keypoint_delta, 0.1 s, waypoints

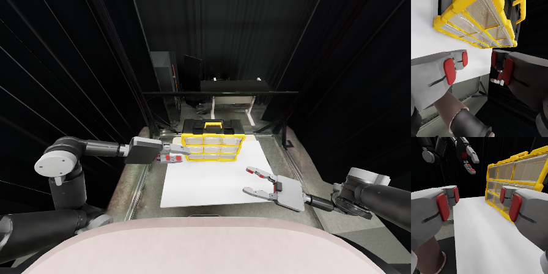R 231 633 248, -93 4 36, 36 0 93, 105. L -113 539 339, 73 61 30, 62 -78 7, 63. Base. Camera 822, 0 75 66, 100 0 0

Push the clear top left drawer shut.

R500497498499500496502501504 L498498496514484501487518498 B501499500
